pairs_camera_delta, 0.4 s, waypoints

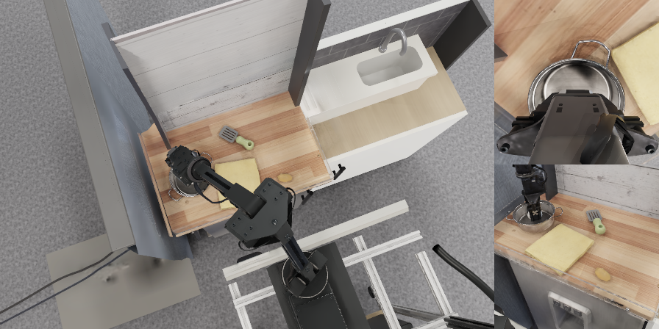R -133 26 968, -1 25 97, 92 39 -9, 33. Camera 975, 0 -25 -97

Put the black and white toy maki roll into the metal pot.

position x=+1 y=+4 z=+12 rotation rx=-0.1 ry=+0.0 rz=-0.5 grip=+13
